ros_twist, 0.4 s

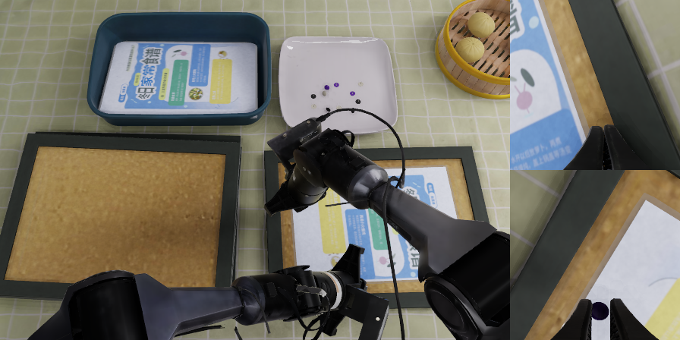R 318 -74 55, 10 8 -99, 56 -83 -1, 9. L 171 -179 25, 20 -55 -81, -86 30 -41, 0. Camera 3 -7 866, 41 1 -91, 2 -100 0

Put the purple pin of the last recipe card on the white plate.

right_twist: {linear: {x: 0.140, y: -0.012, z: 0.015}, angular: {x: 0.05, y: -0.10, z: -0.19}}
right_gripper: {position: 0.000}
left_twist: {linear: {x: 0.000, y: -0.001, z: 0.000}, angular: {x: 0.00, y: 0.00, z: 0.00}}
left_gripper: {position: 0.001}
